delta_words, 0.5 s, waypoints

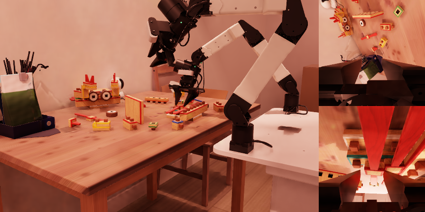R 95 275 1334, -35 76 -55, 86 2 -52, 39. L -23 63 1021, -55 65 53, 19 71 -68, 41. Camera 334, 0 21 98, 100 0 0

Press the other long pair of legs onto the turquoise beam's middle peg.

R right 3 up 16 near 2 tipright 1 close 30 L right 0 tipaway 0 close 1
